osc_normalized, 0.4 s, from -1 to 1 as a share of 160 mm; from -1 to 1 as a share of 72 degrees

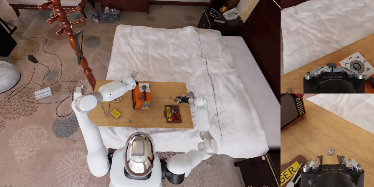R 671 -316 168, 47 53 -70, 75 -66 0, 43. L 711 89 358, 66 -10 -75, -32 -93 -16, 0. Camera -92 1 1411, 54 3 -84, 8 -100 2

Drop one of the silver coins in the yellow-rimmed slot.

[0.100, 0.094, -0.099, 0.000, -0.002, -0.002, 0.17, 0.000, 0.000, 0.000, 0.000, 0.000, 0.000, 1.00]
